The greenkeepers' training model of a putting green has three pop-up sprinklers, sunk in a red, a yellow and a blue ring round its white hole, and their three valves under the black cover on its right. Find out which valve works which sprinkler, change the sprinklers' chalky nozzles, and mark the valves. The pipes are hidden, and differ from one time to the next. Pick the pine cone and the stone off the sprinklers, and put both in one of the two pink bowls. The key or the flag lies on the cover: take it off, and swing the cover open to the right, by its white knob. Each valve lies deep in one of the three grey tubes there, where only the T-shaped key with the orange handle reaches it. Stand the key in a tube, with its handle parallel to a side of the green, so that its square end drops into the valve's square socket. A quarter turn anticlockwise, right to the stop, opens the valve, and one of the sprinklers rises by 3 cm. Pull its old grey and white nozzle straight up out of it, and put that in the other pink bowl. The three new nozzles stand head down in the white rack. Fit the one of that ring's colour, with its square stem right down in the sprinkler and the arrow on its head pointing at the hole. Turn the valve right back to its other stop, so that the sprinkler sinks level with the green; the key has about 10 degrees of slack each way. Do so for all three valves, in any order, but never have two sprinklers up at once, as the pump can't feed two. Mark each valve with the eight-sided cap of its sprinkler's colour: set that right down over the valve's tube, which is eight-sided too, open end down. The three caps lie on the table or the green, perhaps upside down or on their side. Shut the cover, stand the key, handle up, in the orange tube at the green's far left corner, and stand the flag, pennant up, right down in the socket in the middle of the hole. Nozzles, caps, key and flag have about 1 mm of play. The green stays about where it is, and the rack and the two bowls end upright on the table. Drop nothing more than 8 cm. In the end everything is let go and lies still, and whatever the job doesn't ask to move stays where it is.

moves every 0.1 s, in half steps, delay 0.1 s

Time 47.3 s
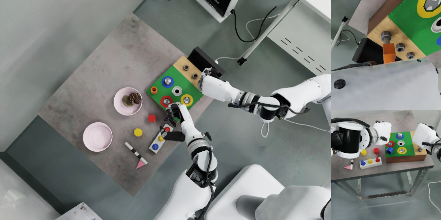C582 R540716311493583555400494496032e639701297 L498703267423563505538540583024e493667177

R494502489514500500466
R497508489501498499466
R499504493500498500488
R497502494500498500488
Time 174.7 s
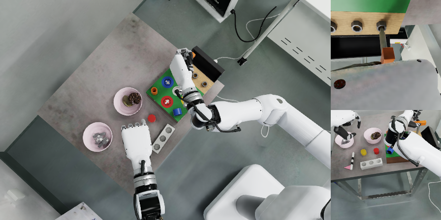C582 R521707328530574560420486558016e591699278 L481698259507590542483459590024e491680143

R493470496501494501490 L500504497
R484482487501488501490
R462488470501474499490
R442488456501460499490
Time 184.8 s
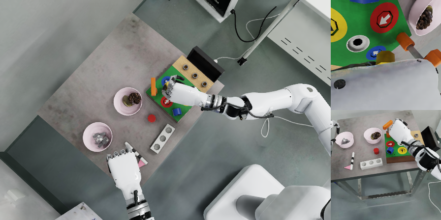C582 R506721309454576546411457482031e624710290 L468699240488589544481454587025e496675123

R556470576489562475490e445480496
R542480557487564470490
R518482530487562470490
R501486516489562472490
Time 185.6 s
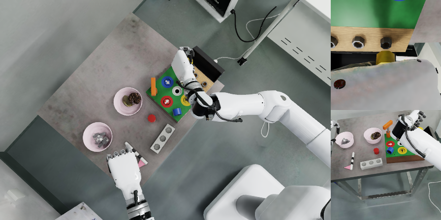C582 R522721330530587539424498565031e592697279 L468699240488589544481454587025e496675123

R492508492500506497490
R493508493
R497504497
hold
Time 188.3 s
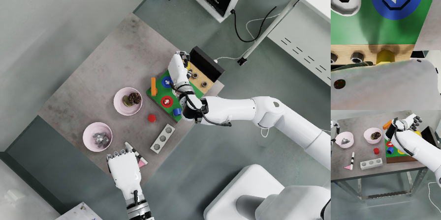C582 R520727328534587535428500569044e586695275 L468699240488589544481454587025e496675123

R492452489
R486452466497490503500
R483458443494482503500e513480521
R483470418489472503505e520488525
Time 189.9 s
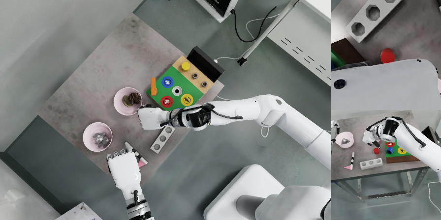C582 R486733275500600501403500476049e588695276 L468699240488589544481454587025e496675123

R499502510
hold
hold
hold
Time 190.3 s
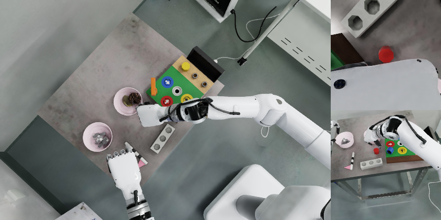C582 R485735277500600499403500474049e588694276 L468699240488589544481454587025e496675123

R499510499
R499524499
R501544499
R503558500
R503548500
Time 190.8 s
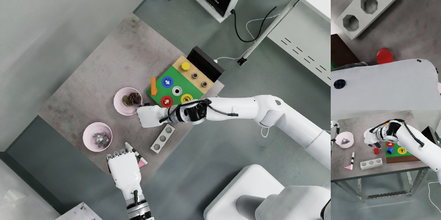C582 R485740277499600499404499474049e588696276 L468699240488589544481454587025e496675123

R503532500
R500516500501502499460
R501510501501502499460
R501506499501500499472e501492507
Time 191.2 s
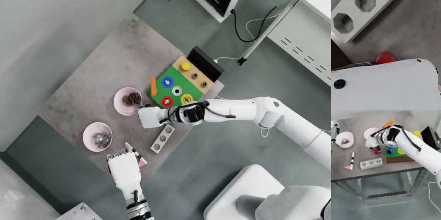C582 R485745277500600499403499474032e588699275 L468699240488589544481454587025e496675123

R501504501500500500472e501492507
R503504503500500500472
R504504501
R504504501
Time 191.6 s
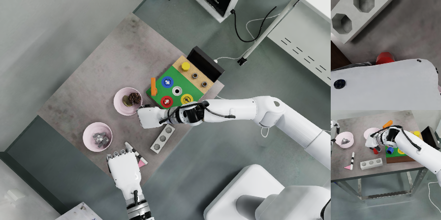C582 R485745277499600499403499474031e588698276 L468699240488589544481454587025e496675123

R503506503
R503506503
R503504503
R503504503
R503504503
R503504503
R503504503
R503504503
R501504501
R501504501
R501494501
R501484501
R501466501
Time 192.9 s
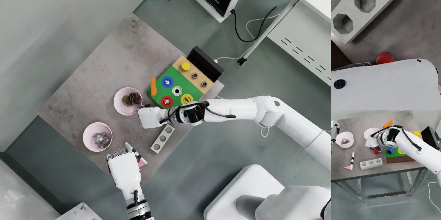C582 R485745277500600499403500475031e588697276 L468699240488589544481454587025e496675123

R499450499
R497428500501502501490
R499412501
R503388508503506503490
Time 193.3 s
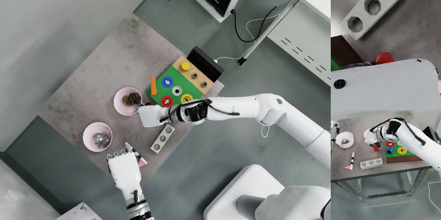C582 R486735277501600498403501476031e588693277 L468699240488589544481454587025e496675123

R511374517503508503490
R532382538501508504490
R551396557504508504490
R576424582503510503490
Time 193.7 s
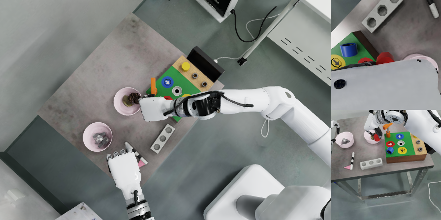C582 R491713282501600498402500481031e591684282 L468699240488589544481454587025e496675123

R588440591503510503490
R596468602503512500490
R597486601501512501490
R593522596501512501490
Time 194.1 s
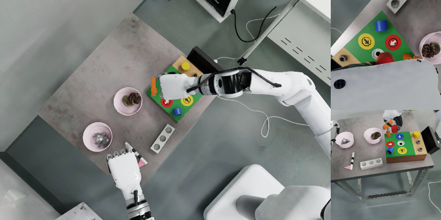C582 R509703298499600499401499487031e604682292 L468699240488589544481454587025e496675123

R590550591500512500490
R576570574499510499490
R566576564500508500490
R544566538
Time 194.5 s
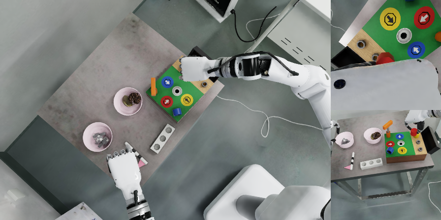C582 R524713315498600499400498494031e620688298 L468699240488589544481454587025e496675123

R528552526
R511530509
R504520501
R499508499
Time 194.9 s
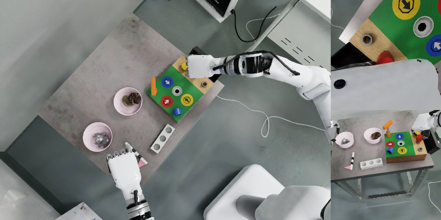C582 R530722319499600499400499496031e627693298 L468699240488589544481454587025e496675123

Re503490503
R496496499e503488503
R497486503
R497490500
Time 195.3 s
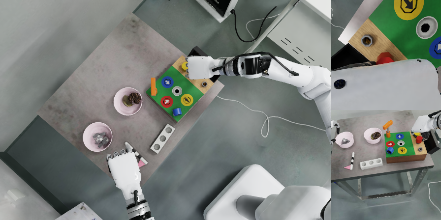C582 R530724319500600499400500496031e628693298 L468699240488589544481454587025e496675123

R496492499
R494494497
R494494497
R494494497
R494494497
R494494497
R497494497
R499496499
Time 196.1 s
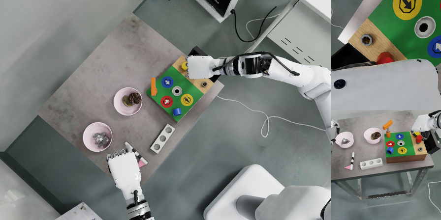C582 R530723319499600499400499495031e628692298 L468699240488589544481454587025e496675123

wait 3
R500502500499504499490
R500504500
R499508499
R500512500
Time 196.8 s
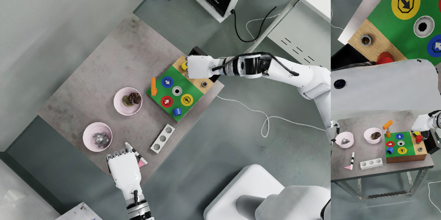C582 R529723319499600499400499497031e627692298 L468699240488589544481454587025e496675123

R500516500
R501518501
R501516501
R501516501
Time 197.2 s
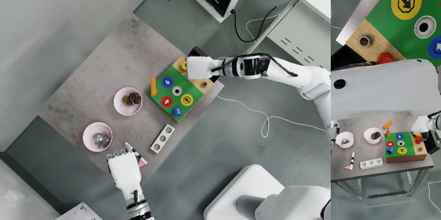C582 R529725319499600499400499497031e628693298 L468699240488589544481454587025e496675123

R503518500
R500500500
R500500500500500500490
R497496500
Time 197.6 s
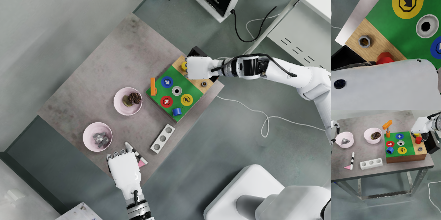C582 R529726319499600499400499497031e628694298 L468699240488589544481454587025e496675123

hold
hold
hold
R501500499
R503500500500500497490
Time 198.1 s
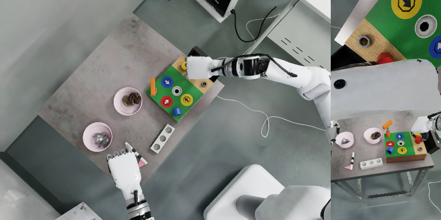C582 R529725319498600499400498497031e628694298 L468699240488589544481454587025e496675123

R503506500
R500510500
R500510500
R500512500
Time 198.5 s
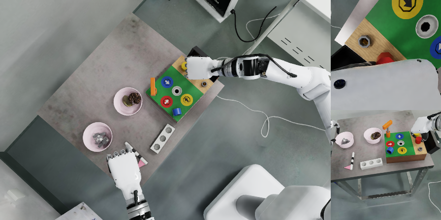C582 R529726319499600499400499497031e628694298 L468699240488589544481454587025e496675123

R500514500
R501512499
R501506499
hold
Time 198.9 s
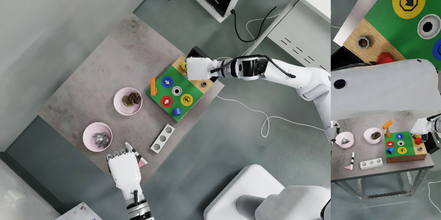C582 R529728319499600499400499497031e628695298 L468699240488589544481454587025e496675123

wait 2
R500500500499500499522
R500500500499500499522
R500498500500500500515
R500496500500500500505
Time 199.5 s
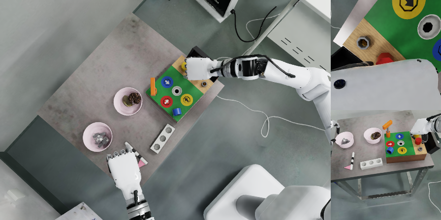C582 R529728319499600499400499497043e628695298 L468699240488589544481454587025e496675123

R500488500
R501480501
R496464496499498501500
R492452489496498501500
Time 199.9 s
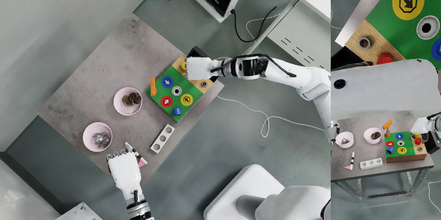C582 R529726319500600498400500497044e627694298 L468699240488589544481454587025e496675123

R476454462484494504506
R462464436473490507506
R448480411462488507506
R439490394455484508505
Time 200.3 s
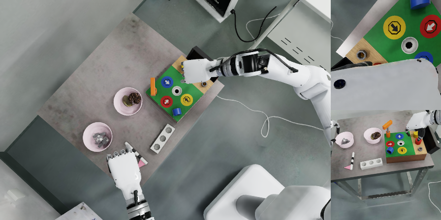C582 R524719309497598482400495493046e622691297 L468699240488589544481454587025e496675123

R439496394455484508505
R445500399459486507505
R461502426472490506500
R472502449482492504500
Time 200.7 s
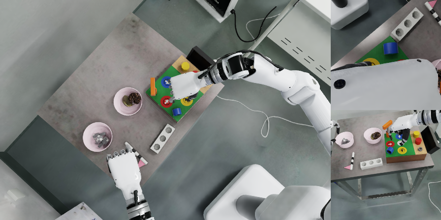C582 R513718289495588454402487486049e613694294 L468699240488589544481454587025e496675123

R486500477490496501500
R494500492
hold
hold
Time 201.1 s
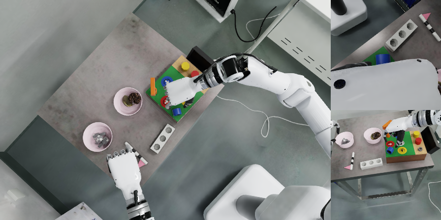C582 R510718284495585448402485484049e611696292 L468699240488589544481454587025e496675123

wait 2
R500510497
R501522496
R501542493
R504554490
R504544490
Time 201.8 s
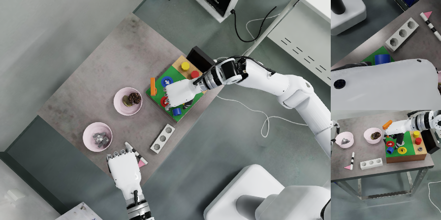C582 R510723283494585448403484484049e611698292 L468699240488589544481454587025e496675123

R504530493
R503514497500500500460
R503510500500500500460
R501504501500500500472
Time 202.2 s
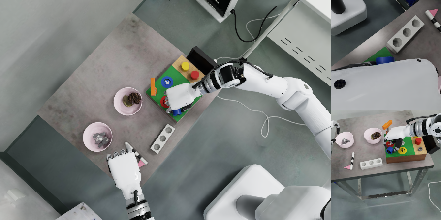C582 R511728282495585447403484484032e612701291 L468699240488589544481454587025e496675123

R501504501500500500472
R501504501500500500472
R501504501
R501504501
R503504503
R503504503
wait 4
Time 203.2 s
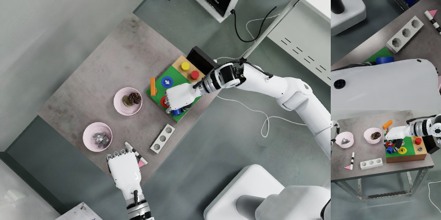C582 R511728282494585447403483484032e613701291 L468699240488589544481454587025e496675123

R501494501
R501484501
R506470506508502500490
R506458508517502503490
R520464523537502506490
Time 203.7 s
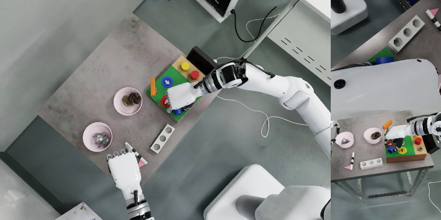C582 R512725282495587450402485484032e614700292 L468699240488589544481454587025e496675123

R531474534552504510490
R544484541565506511490
R552494547574508511490
R555496547576508511490
